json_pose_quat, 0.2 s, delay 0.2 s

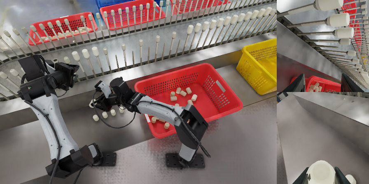R 227 230 231, 2 93 -35, 89 -18 -42, 28. L 307 292 377, 82 -24 -53, 44 -34 83, 43. Camera -116 -4 874, 54 3 -84, 2 -100 -2
{"right": {"position": [0.227, 0.230, 0.231], "rotation": [0.481, -0.707, -0.422, -0.303], "gripper": 0.028}, "left": {"position": [0.307, 0.292, 0.377], "rotation": [0.356, 0.749, 0.451, 0.329], "gripper": 0.043}}

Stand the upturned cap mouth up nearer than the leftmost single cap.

{"right": {"position": [0.208, 0.242, 0.208], "rotation": [0.333, -0.754, -0.470, -0.316], "gripper": 0.023}, "left": {"position": [0.334, 0.306, 0.387], "rotation": [0.198, 0.827, 0.354, 0.390]}}
